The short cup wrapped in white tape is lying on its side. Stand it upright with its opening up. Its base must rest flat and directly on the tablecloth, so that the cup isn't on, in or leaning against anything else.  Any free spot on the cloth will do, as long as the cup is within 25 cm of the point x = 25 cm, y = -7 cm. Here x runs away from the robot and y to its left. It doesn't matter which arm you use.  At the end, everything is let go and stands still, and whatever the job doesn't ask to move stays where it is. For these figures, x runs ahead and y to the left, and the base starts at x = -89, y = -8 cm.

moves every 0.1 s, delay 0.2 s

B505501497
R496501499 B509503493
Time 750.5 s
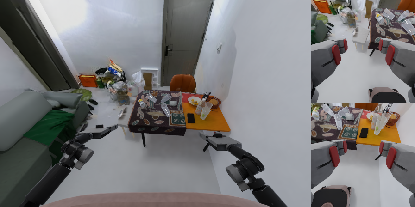C543 R602687367502567574600499499103e604624230 L398688384502568574600498500103e392622248 E500543

R496501499 B514504491
R497501499 B517506491
R498500499 B518506488
R498500499 B519506488
B519506488
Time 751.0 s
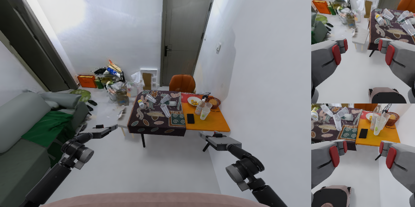C543 R602687367502567575600499499106e604624230 L398688384502568574600498500105e392622247 E500543

B519506487
B518506488
B518506487
B518506487
B518506488
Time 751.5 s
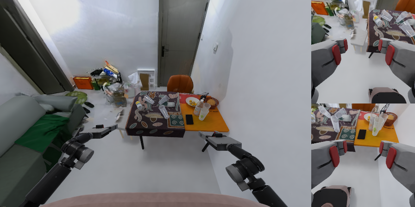C543 R602686367502567575600499499106e604624230 L398688384502568574600498500105e392622247 E500543

B518507488
B518507488
B518507488
B518506487
B518506487
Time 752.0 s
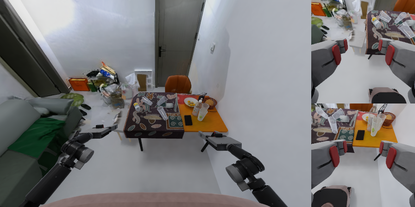C543 R602687367502567575600499499106e604624229 L398688384502568574600498500105e392622247 E500543

B518506488
B518506488
B518506488
B518506488
B518506487
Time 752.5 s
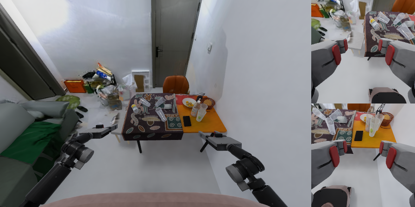C543 R602687367502567575600499499106e604624229 L398688384502568574600498500105e392622247 E500543

B518506487
B519506487
B519506487
B519507488
B518507488
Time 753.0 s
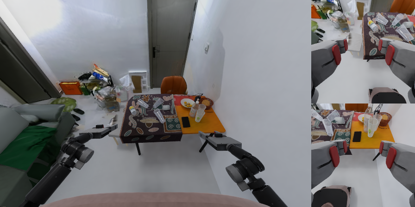C543 R602686367502567575600499499106e604624229 L398688384502568574600498500105e392622247 E500543

B518507488
B518506488
B518506488
B518506488
B518506487
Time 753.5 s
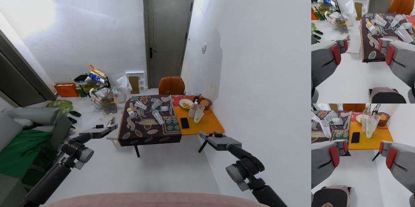C543 R602687367502567575600499499106e604624229 L398688384502568574600498500105e392622247 E500543

B518506487
B518506488
B518506488
B518506488
B518507488
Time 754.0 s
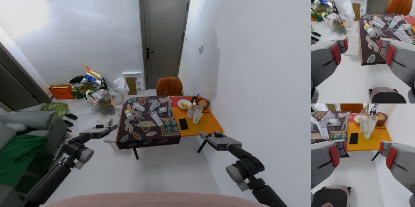C543 R602687367502567575600499499106e604624229 L398688384502568574600498500105e392622247 E500543

B518507487
B518507487
B518506488
B518506488
B518506488
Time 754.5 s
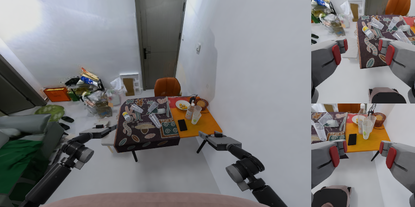C543 R602687367502567575600499499106e604624230 L398688384502568574600498500105e392622247 E500543

B518506488
B518506487
B518506487
B518506487
B518507488
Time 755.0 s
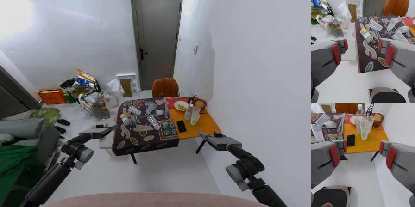C543 R602687367502567575600499499106e604624230 L398688384502568574600498500105e392622247 E500543

B518507488
B518507488
B518506488
B518506488
B518506487
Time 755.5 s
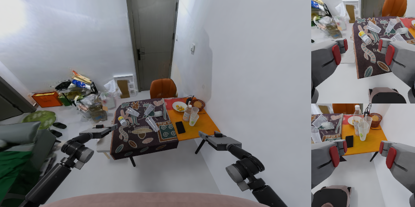C543 R602687367502567575600499499106e604624229 L398688384502568574600498500105e392622247 E500543

B518506487
B518506487
B518506487
B518506488
B518506488
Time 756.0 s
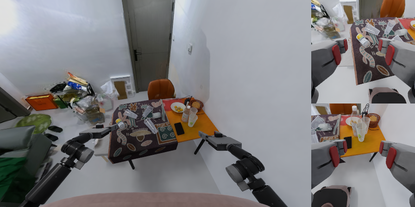C543 R602687367502567575600499499106e604624230 L398688384502568574600498500105e392622247 E500543

B518506488
B518506488
B518506488
B518506487
B519506487
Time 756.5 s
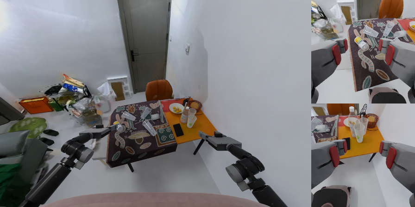C543 R602687367502567575600499499106e604624229 L398688384502568574600498500105e392622247 E500543

B519506487
B519505487
B519505488
B518505488
B518505488
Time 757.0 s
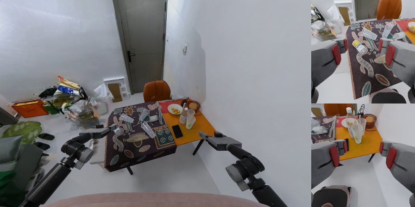C543 R602687367502567575600499499106e604624229 L398688384502568574600498500105e392622247 E500543

B518505488
B518505488
B519505488
B519504487
B519504487
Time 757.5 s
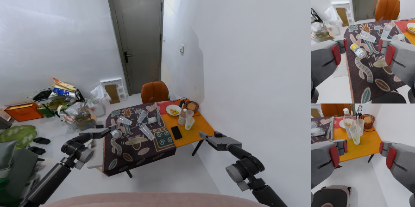C543 R602687367502567575600499499106e604624230 L398688384502568574600498500105e392622247 E500543

B519504488
B518505488
B518505488
B518505487
B519505487
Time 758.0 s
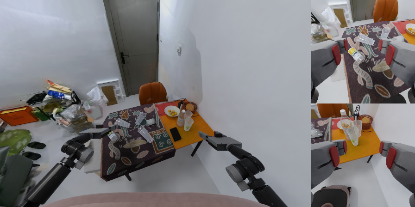C543 R602687367502567575600499499106e604624230 L398688384502568574600498500105e392622247 E500543

B519505487
B519505488
B519505488
B518505488
B518505488
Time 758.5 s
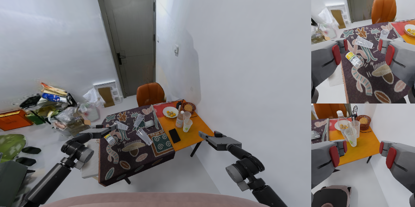C543 R602687367502567575600499499106e604624229 L398688384502568574600498500105e392622247 E500543

B518505487
B519505487
B519504488
B519504488
B519505488
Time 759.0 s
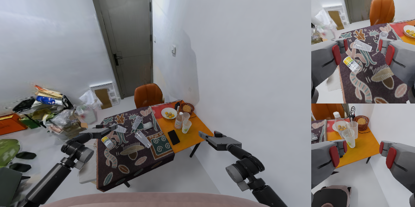C543 R602687367502567575600499499106e604624229 L398688384502568574600498500105e392622247 E500543

B519505488
B519505487
B519505487
B518505487
B518505488
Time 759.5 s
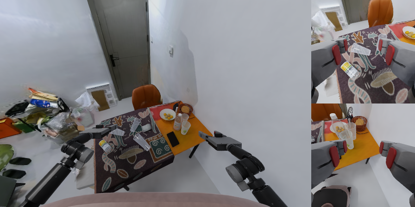C543 R602687367502567575600499499106e604624229 L398688384502568574600498500105e392622247 E500543

B518505488
B518505488
B519505488
B519505487
B519505487
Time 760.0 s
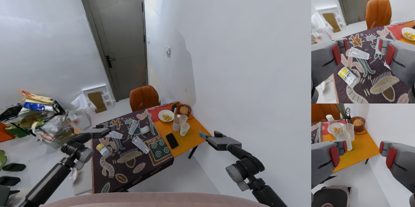C543 R602687367502567575600499499106e604624230 L398688384502568574600498500105e392622247 E500543

B519505488
B519505488
B519505488
B519505487
B518504487
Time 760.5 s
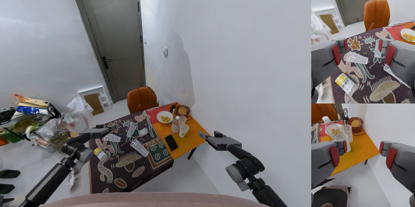C543 R602687367502567575600499499106e604624229 L398688384502568574600498500105e392622247 E500543

B518504488
B518505488
B518505488
B519505488
B519505488
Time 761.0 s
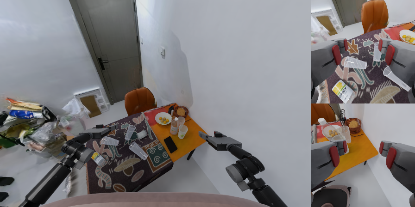C543 R602687367502567575600499499106e604624230 L398688384502568574600498500105e392622247 E500543

B519505488
B519505487
B519505487
B519505487
B519505488
